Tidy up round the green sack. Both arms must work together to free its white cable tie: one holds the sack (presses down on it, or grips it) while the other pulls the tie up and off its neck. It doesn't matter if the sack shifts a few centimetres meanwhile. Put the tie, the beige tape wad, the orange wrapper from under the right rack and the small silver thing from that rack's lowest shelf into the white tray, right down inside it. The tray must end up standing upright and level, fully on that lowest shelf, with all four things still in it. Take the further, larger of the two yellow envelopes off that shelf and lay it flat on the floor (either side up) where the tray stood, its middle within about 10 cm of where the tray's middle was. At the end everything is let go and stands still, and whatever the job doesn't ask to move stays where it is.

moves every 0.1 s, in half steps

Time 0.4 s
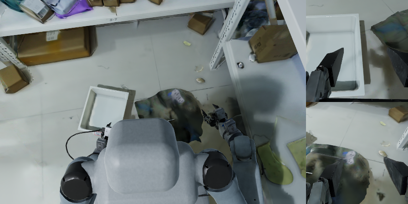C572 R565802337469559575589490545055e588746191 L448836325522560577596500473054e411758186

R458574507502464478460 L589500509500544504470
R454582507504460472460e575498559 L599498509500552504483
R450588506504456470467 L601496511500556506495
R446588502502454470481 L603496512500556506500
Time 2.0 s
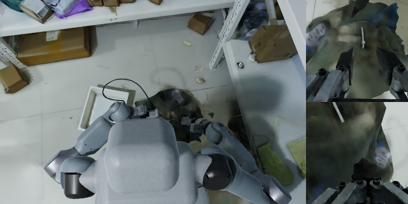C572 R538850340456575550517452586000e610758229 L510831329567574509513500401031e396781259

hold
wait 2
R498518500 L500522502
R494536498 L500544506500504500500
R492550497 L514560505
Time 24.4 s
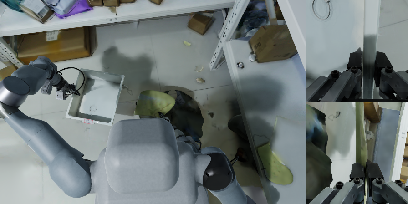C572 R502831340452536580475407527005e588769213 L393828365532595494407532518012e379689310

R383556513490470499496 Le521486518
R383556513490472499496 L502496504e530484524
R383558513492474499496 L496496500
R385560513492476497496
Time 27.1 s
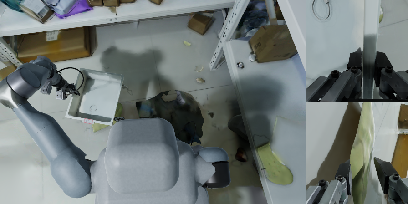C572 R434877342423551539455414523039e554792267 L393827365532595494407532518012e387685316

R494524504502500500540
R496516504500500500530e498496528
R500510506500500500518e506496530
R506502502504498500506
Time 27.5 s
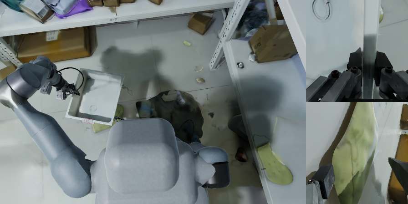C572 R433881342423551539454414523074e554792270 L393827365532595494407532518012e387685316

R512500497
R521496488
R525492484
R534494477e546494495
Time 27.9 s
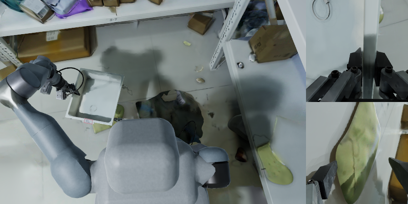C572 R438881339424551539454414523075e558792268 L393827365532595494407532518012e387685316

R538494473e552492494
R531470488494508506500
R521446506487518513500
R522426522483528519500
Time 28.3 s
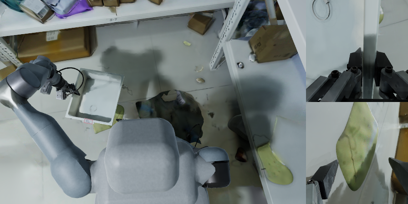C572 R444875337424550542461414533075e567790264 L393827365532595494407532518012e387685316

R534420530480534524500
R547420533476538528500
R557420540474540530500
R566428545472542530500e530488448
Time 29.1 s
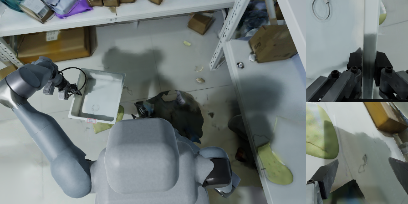C572 R469851353437542565528434570075e575787243 L396828365532595496406532514012e388684316

R595458565478546530500 L568502495500492500490
R599462567480548532500 L586502492498490498490
R604464573482550529500 L594504491498490498490
R610474574482550527500 L598504491500492498490e535480517
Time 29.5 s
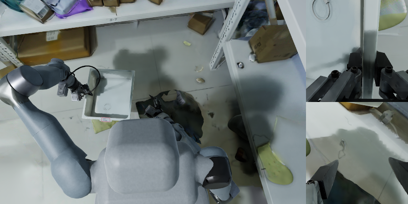C572 R488845365452542577563455563075e571787235 L413828365533595498406533506012e391680317

R614476576484550527500e481504489 L597504489500494500490e540482521
R622488575484552525500e482506499 L593504485498494500490
R622496571484550523500 L595504487498492500490
R621504569484548521500 L596502491500492500490
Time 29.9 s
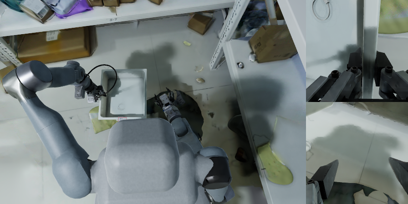C572 R511845379473546584588477541075e566788234 L432829363532595500405532499012e399678321

R625514567483548519500 L596502491500492498490
R627528561483546517500e489512537 L581502490500490498490
R626538555483544517500e504510548 L571504489498490500490
R626546549481540513500 L555506488498490500490
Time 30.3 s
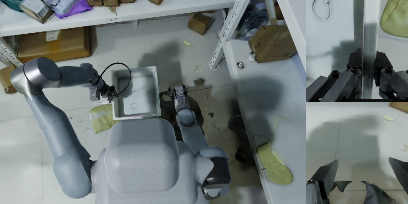C572 R535852389492556583599494513075e562790241 L447829362533594503406533492012e404677324

R624552545481540513500 L547504490500490500490
R617554539479538512500 L531504492498490500490
R615556536477536510500e511504571 L529502492498492500490e496506502
R605548532479532508500e526498574 L514502497e492506499
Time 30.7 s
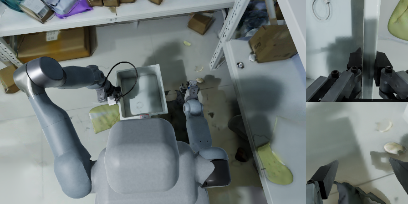C572 R557864396507569572599504487075e560792253 L454829362532595505406532485012e406677325

R596544529480528501500 L508502495
R574536523480522501500 L500502496
R562530519482520503500e519492563
R551518516484516501500e530488556
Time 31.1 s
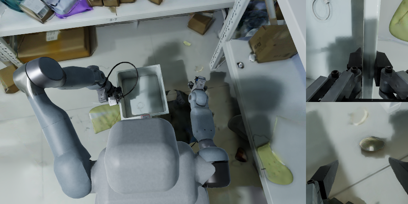C572 R570872400515579560596503471075e562791265 L454830361532595505407533485012e405677324

R545514513486510497500
R521504510494504498500
R508498505
R506498502
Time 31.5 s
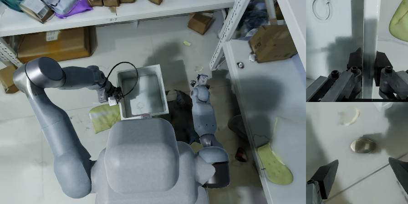C572 R574874401517581556595501469075e563790270 L454830361532595505407533485012e405677324

R506498502
R506498502
R506496502
R504498502
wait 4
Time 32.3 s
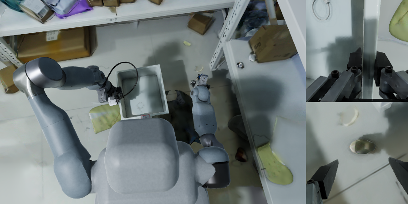C572 R574874401518581556595501469075e564790271 L454830361532595505407533485012e405677324

R505516508500500500518
R507532516500500500518
R510546523498500500512
R510554527e518482557
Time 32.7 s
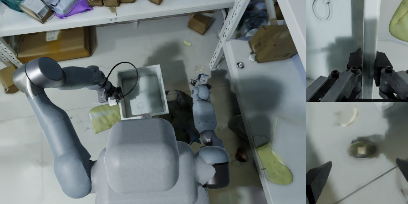C572 R576880405517581556595502468092e564789276 L454830361532595505407533485012e405677324

R510548525e520480555
R509540519
R503532516
R503526514
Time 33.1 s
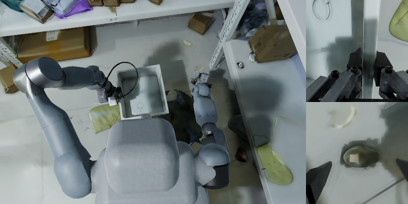C572 R578887410518581556595501468092e566786285 L454830361532595505407533485012e405677324

R499522510
R497518508
R496512504e507492514
R496504500e508496505
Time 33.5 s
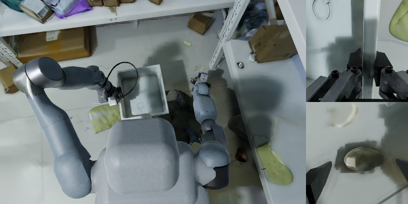C572 R578890411518581556595502468092e565784289 L454830361532595505407533485012e405677324

hold
hold
hold
hold
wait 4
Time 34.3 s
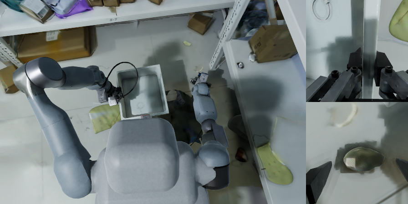C572 R578890411518581556595501468092e566784289 L454830361532595505407533485012e405677324

R500500500500500500460
R500500500500500500460
R500500500500500500460
R500500500500500500460
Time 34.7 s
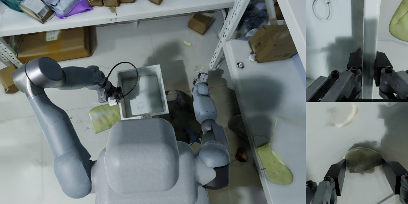C572 R578890411518581556595501468050e566784289 L454830361532595505407533485012e405677324

R500500500500500500460
R500500500500500500460
R500500500500500500460
R500500500500500500460
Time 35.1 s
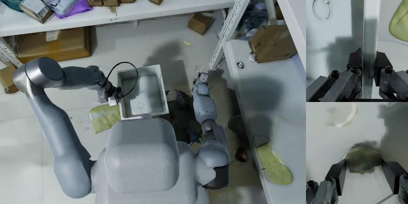C572 R578890411518581556595501468049e566784289 L454830361532595505407533485012e405677324

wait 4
R492486497502504502490
R481472493502506504490
R467452492505510508490
R457436491507512510490
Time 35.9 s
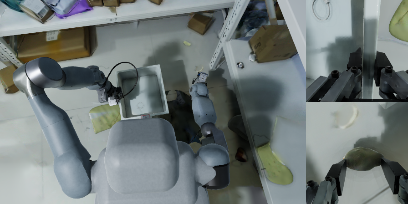C572 R575883409519581555593503463049e565787283 L454830361532595505407533485012e405677324

R447416488509514513490
R441402484511514513490e504514442
R435390485513512513490e510510443
R429384483513506509490
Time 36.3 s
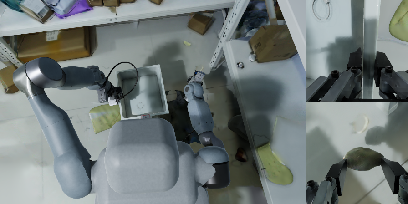C572 R564864405519579558588513455049e564790272 L454830361532595505407533485012e405677324

R424382480513504511490
R422384478513502511490
R426386475511500509490e508502467
R422388474511496509490e518498479
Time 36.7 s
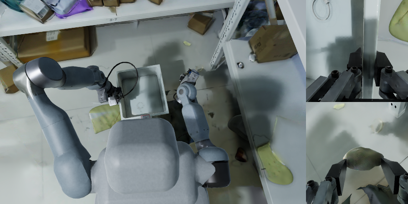C572 R549842399514576563587521455049e562792264 L454830361532595505407533485012e405677324

R418390474511492507490
R411398468507490508490
R405404465505488508490e500500496
R401408463505488508490e508498505
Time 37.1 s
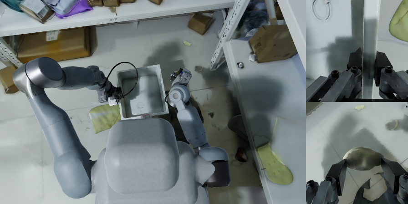C572 R532823392507574566588526461049e561792261 L454830361532595505407533485012e405677324

R397418462504484504490
R389426458502482504490
R380452449498478504490e489500515
R378470445496474502490e504498522
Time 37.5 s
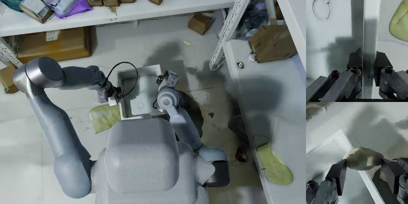C572 R510812382497575566592527473049e559792262 L454830361532595505407533485012e405677324

R390508444496472496490
R396536444498472494490
R418564446498474494490e537492507
R436576453498476494490e553488518
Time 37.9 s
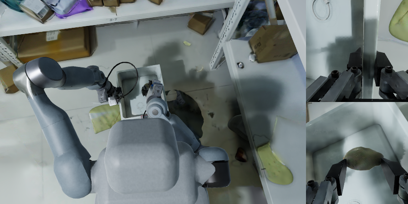C572 R491819371487576564597524491049e563791264 L454830361532595505407533485012e405677324

R466568468499482490490
R472558476499488492490
R481546483500492496490e532488526
R487540485500492496490e539484533
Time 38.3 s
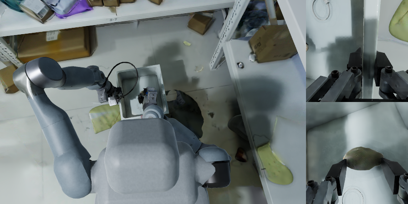C572 R486830366485577562598520499049e569789266 L454830361532595505407533485012e405677324

R491528493502492496490
R489524493
R498514496
R500506498e509494513
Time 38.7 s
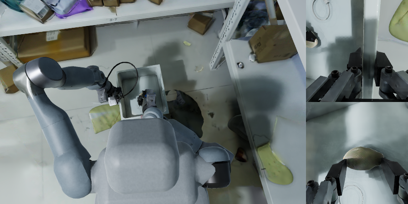C572 R485834365484577562598519502049e572788268 L454830361532595505407533485012e405677324

Re509494515
R500498504
hold
hold
hold
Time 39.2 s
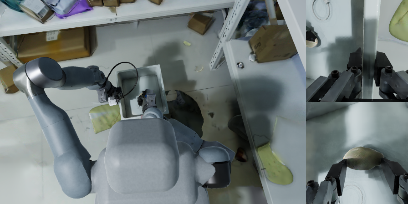C572 R485834365484577562598519502049e573788270 L454830361532595505407533485012e405677324

R500500502500500500540
R500500502500500500540
R500500500500500500540
R500500500500500500529
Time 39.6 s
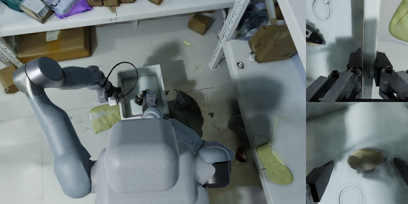C572 R485834365484577562598519502090e573788270 L454830361532595505407533485012e405677324

R500500500500500500515
R500500500500500500507
hold
hold
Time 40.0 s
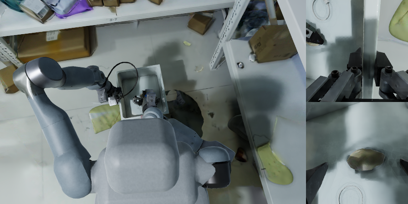C572 R485834365484577562598519502101e573788270 L454830361532595505407533485012e405677324

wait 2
R498478502502500500500
R498456506504502502500
R501428510508504503500
R507412514508506505500
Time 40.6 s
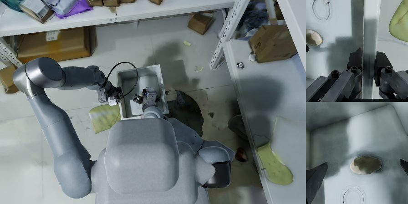C572 R486825366486575565598519500101e574787270 L454830361532595505407533485012e405677324

R533400516511512507500e512494505
R559396516515520507500e522494494
R593418511514524505500
R612442502512526505500
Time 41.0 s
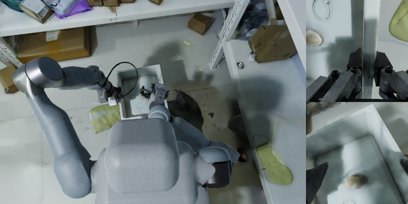C572 R500808368492568573597523488101e578786267 L454830361532595505407533485012e405677324

R630472496508530501500e541490425
R630490492506530502500e530492412
R631512484504532502500
R635520482504532502500
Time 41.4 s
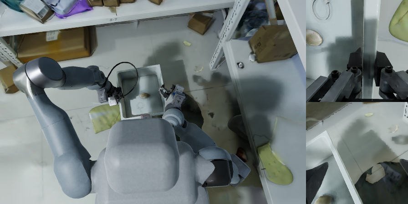C572 R527807367508565576591526468101e586783253 L454830361532595505407533485012e405677324

R629532478502532500500e514486413
R629538476500536498500e491494412
R622556467496540502500
R622560465496540500500
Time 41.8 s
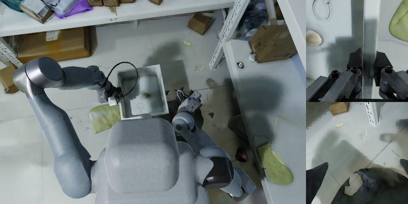C572 R552815362527565571580526446101e586781238 L454830361532595505407533485012e405677324

R611570458494542498500e457506435
R605576452494544498500e433516439
R594586441492546503500
R594588437492546501500
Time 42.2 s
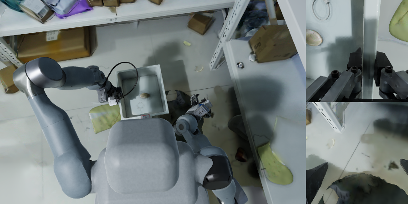C572 R572830352547567557559525423101e577783228 L454830361532595505407533485012e405677324

R585590431492546501500e438512473
R579590428490546501500e436514477
R574590422490546503500
R576586422492544501500
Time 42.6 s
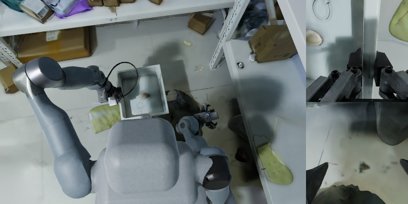C572 R588847338561571536530521407101e566785225 L454830361532595505407533485012e405677324

R576584416492544501500
R574584412492544501500
R574578412492544501500
R572576410492544501500e495506512
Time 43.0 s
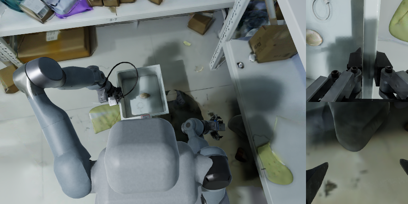C572 R602864321568572512499517401101e561786226 L454830361532595505407533485012e405677324

R572568410492542499500e501506516
R574562410490540499500
R566550415490540501500
R556540422490538501500
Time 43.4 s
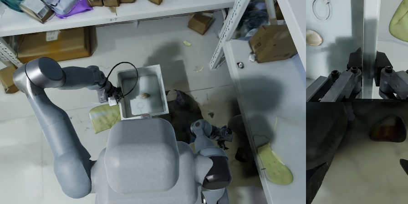C572 R616875304568572488471510405101e561788229 L454830361532595505407533485012e405677324

R543524435488532501500
R534510443488528501500
R525496462490522501500
R518488473490516503500e487508519
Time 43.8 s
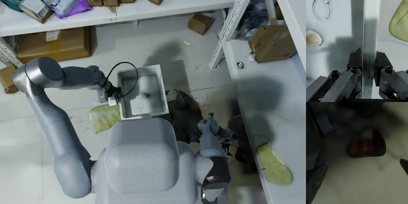C572 R622877294563571470455502411101e561789234 L454830361532595505407533485012e405677324

R509490487494508502500e485506511
R502498496
hold
hold
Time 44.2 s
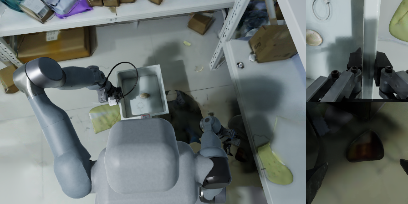C572 R623876293562571467452501412101e560790236 L454830361532595505407533485012e405677324

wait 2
R505516492500504500500
R509532487500510500500
R517542483500510500500
R523546482500508500500
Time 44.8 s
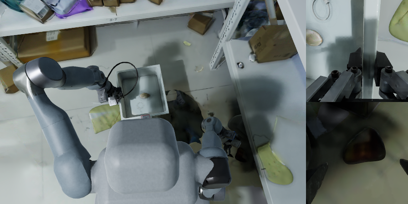C572 R625882291560571464448501415101e559790238 L454830361532595505407533485012e405677324

R524538478e495504516
R527528482e497504512
R517524485
R513520487
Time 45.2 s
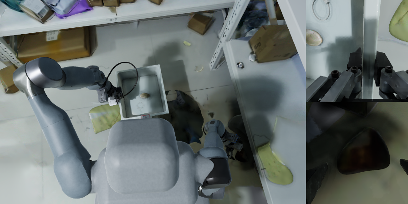C572 R629888287560571463447501415101e559791240 L454830361532595505407533485012e405677324

R513514491
R514510493
R508506497
R504502500
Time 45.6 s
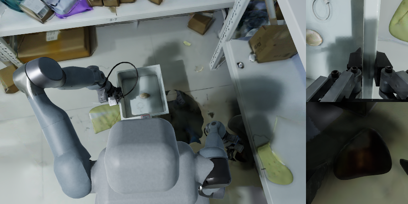C572 R631890286560571463447500415101e560791241 L454830361532595505407533485012e405677324

hold
hold
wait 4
R500500500500500500460
R500500500500500500460
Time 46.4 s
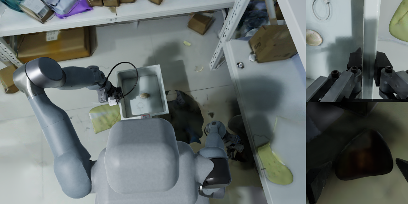C572 R631890286560571463447501415086e560791241 L454830361532595505407533485012e405677324

R500500500500500500460
R500500500500500500460
R500500500500500500460
R500500500500500500460
